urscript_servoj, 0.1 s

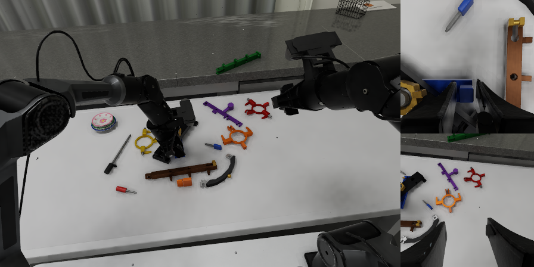R joints 9 48 -46 -1 46 0, 248 -247 245, 69 10 -71, 16 -99 3, 45. L joints -35 118 -84 -25 48 65, 343 0 29, 4 -37 -93, -100 -10 0, 25. Camera -172 -31 582, 72 -4 -70, -9 -99 -4
servoj([0.1494, 0.8354, -0.7974, -0.0102, 0.8012, 0.0081]) # right
rq_move(140) # right
servoj([-0.6153, 2.0682, -1.4662, -0.4421, 0.8334, 1.1276]) # left
rq_move(190) # left

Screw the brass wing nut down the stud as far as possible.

rq_move(141) # right
servoj([-0.6149, 2.0645, -1.4671, -0.4473, 0.8310, 1.1320]) # left
rq_move(192) # left
